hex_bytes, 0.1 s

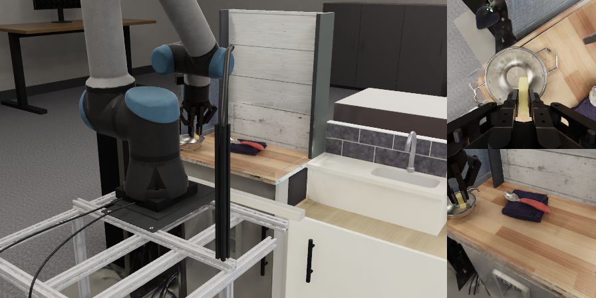R -87 420 1419, -7 99 15, 94 1 35, 13. Camera 482, 0 32 95, 100 0 0

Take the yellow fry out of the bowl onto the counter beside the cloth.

7BE8287E7800800800FFF
